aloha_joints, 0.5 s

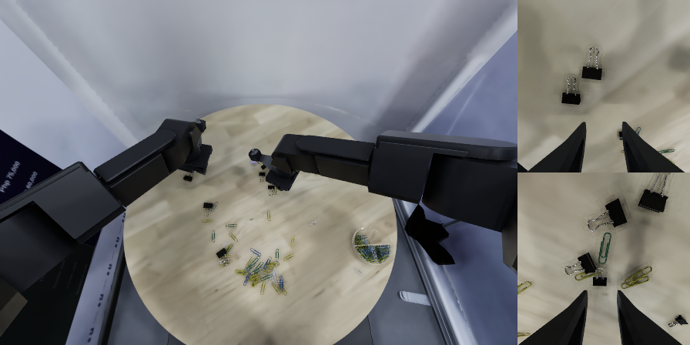R joints -48 13 90 -65 -54 2 65, 521 -36 31, 0 0 -100, 87 -48 0, 29. L joints 32 -28 -55 77 48 27 -78, 544 209 72, 2 1 -100, -17 -98 -1, 36. Torso joints 168. Base. Camera 218 25 645, 49 1 -87, 1 -100 -1
[0.566, -0.495, -0.957, 1.348, 0.831, 0.472, -1.356, 0.36, -0.833, 0.235, 1.563, -1.127, -0.936, 0.032, 1.140, 0.29, 0.168, 0.000, 0.000, 0.000]

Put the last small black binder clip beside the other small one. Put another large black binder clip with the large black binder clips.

[0.431, -0.518, -1.020, 1.572, 0.807, 0.752, -1.327, 0.37, -0.832, 0.235, 1.563, -1.127, -0.935, 0.032, 1.140, 0.30, 0.168, 0.000, 0.000, 0.000]
